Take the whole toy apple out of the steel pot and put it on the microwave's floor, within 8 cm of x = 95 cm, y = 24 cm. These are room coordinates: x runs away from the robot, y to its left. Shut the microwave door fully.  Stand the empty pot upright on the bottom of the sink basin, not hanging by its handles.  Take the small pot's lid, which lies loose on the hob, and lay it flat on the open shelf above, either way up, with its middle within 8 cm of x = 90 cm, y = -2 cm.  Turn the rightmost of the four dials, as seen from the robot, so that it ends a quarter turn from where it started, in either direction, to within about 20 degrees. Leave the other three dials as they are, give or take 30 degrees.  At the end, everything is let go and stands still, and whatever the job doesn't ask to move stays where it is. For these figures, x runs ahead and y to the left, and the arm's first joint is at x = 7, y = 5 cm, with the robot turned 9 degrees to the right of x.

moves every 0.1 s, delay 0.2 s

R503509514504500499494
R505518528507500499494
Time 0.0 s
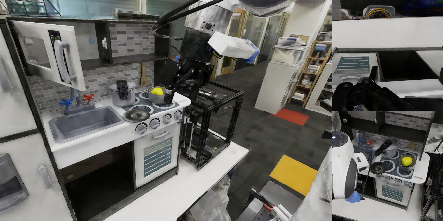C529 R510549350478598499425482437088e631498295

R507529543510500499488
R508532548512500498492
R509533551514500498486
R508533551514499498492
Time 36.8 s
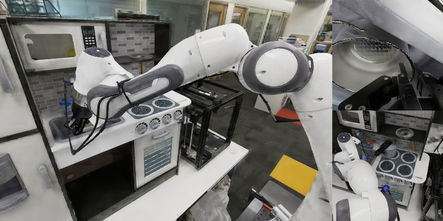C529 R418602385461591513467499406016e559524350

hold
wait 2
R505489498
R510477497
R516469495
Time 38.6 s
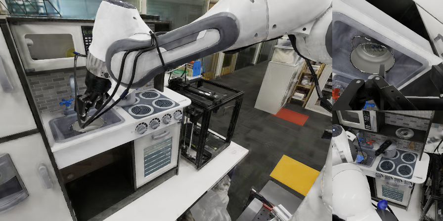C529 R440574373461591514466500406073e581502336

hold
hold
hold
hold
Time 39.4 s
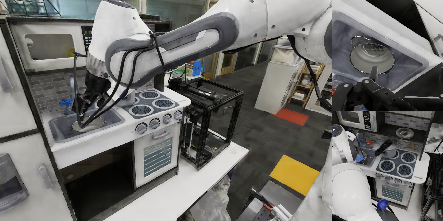C529 R439574373461591514466500406088e581502336

hold
hold
hold
hold
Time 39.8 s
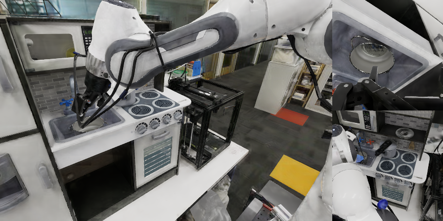C529 R439574373461591514466500406088e581502336

hold
hold
hold
hold
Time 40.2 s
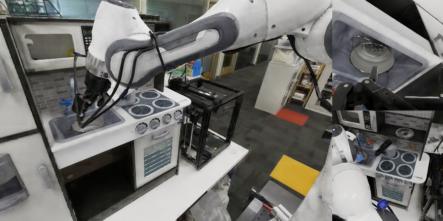C529 R439574373461591514466500406088e581502336

done
